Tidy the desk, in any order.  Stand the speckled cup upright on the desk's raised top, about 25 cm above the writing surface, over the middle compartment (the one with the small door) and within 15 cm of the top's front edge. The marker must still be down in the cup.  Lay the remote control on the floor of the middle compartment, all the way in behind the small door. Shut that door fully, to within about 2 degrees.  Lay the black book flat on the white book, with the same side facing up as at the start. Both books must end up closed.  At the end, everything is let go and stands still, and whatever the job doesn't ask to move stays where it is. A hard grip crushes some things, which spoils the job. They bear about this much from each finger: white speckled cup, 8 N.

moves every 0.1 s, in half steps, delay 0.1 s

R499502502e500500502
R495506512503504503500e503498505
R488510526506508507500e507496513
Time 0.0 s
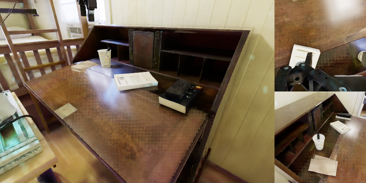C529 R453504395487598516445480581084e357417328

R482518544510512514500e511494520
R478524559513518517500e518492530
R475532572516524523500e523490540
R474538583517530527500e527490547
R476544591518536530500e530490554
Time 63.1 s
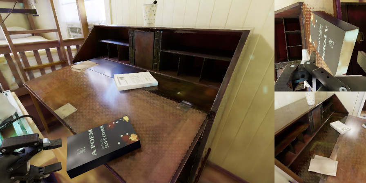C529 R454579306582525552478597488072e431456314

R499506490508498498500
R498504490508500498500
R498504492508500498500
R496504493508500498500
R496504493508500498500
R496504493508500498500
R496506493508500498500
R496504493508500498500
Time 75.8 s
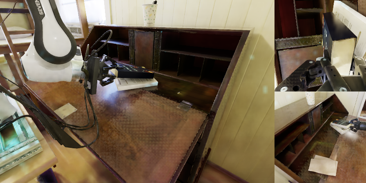C529 R483556399578523557479597489030e404424358

R521508503
R517508502
R515506502
R513506503
R513504503
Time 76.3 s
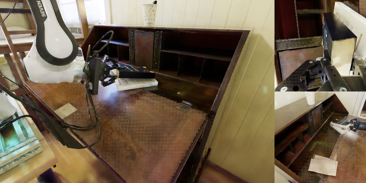C529 R485556399579523557480597490030e406425358

R513504503
R515504502
R515504502
R515504502
R513504503
R513504503
R511506501
R511506501
R509504502
R509504502
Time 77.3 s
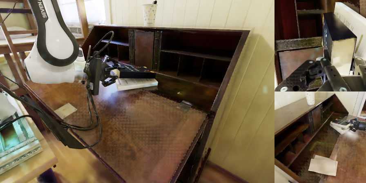C529 R485557399579522557480597490030e407425358

R509502502
R509502502
R509502502
R509502502
R509502502
R506504500
R504504501
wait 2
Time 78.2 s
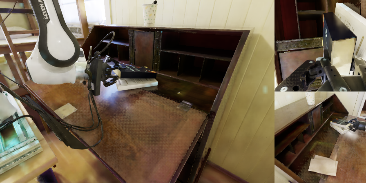C529 R486557399579521557481598490030e408426358

hold
hold
hold
R500500500497500503514
R500498502496500507508
R503498503487500516521
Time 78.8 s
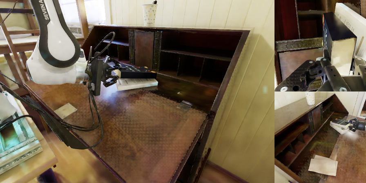C529 R486557399579521557481598490033e407426358

R503498503481498523514
R503494505476498529520
R502492508475498531510
R498494509479500530510
R492500510481500530500
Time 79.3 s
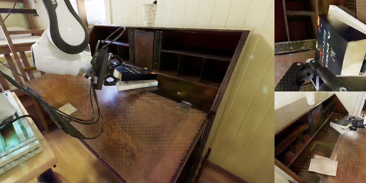C529 R489558400576537554470593478060e402423357

R485502504486500524500
R479504499490500519500
R465502486495502514500
R455502477497502511500
R444500469499502511500
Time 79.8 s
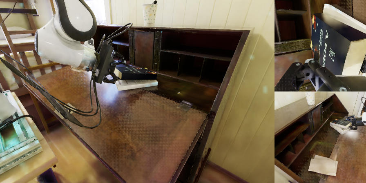C529 R488559400572548551463588471061e398421357

R437498463498502509500
R433484457498502509500
R433470455498500509500
R435440455496500509516
R437416456495500514516
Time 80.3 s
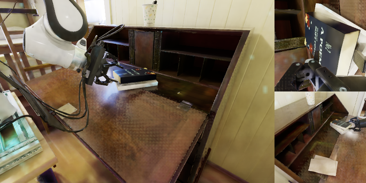C529 R481559396570550550460586470063e392419354

R447392462494500516521
R453378469492500517511
R458394480494500516505
R460416490493500514500
R466452494497500511500
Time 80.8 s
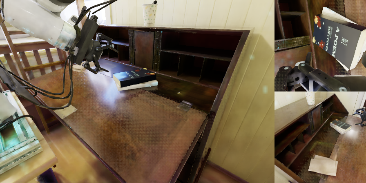C529 R476542391567557547454582466084e371415346

R470482495498500509500
R473502492498500509500
R475510492496500509500
R475510492496500509500
R478508493498500509500
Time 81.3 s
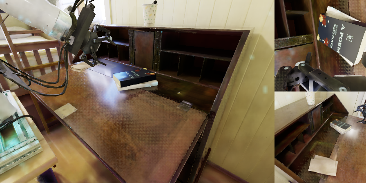C529 R475536391567558547454582465084e364415343

R478508493498500509500
R478508493498500509500
R478508493498500509500
R478508493498500509500
R478508493498500509500
R482504494498500507500
R488500495
R495498495
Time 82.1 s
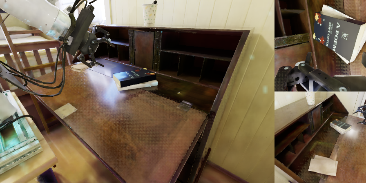C529 R473538390564561547451579464084e364415343

R497498497
R499498496
R499500496
R499500496
hold
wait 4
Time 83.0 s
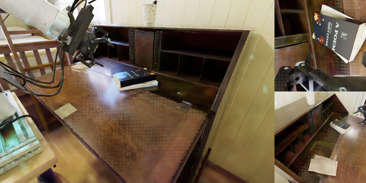C529 R472538390564561546451579464084e364415343

hold
hold
hold
hold
hold
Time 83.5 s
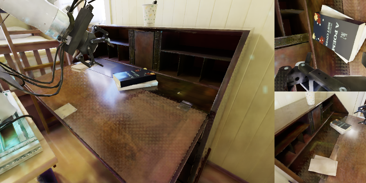C529 R472537390564561546451579464084e363415342

hold
hold
hold
hold
hold
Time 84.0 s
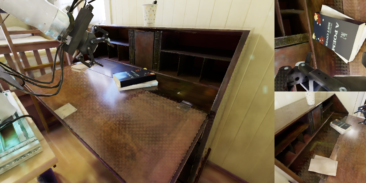C529 R472537390564561546451579464084e363415342

hold
hold
hold
hold
hold
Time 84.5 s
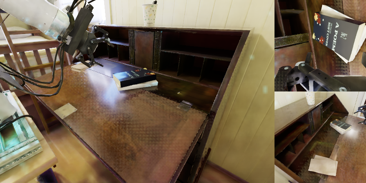C529 R472537390564561546451579464084e363415342

done
